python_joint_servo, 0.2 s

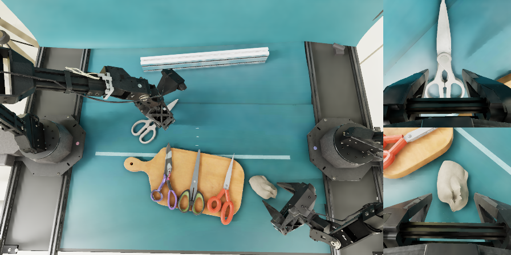R joints 65 14 47 -53 60 150, -145 -241 26, 49 55 -68, 73 -69 -2, 68. L joints 17 11 30 0 47 -29, 102 133 32, 0 -3 -100, -69 -73 2, 55. Camera -168 2 806, 29 1 -96, 2 -100 -1
right.servo_j([1.139, 0.246, 0.823, -0.923, 1.053, 2.613])
right.gripper.move(0.068)
left.servo_j([0.300, 0.190, 0.519, -0.003, 0.827, -0.514])
left.gripper.move(0.055)

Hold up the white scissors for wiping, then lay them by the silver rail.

right.servo_j([1.131, 0.265, 0.835, -0.941, 1.039, 2.625])
left.servo_j([0.299, 0.220, 0.542, -0.005, 0.801, -0.505])
left.gripper.move(0.054)
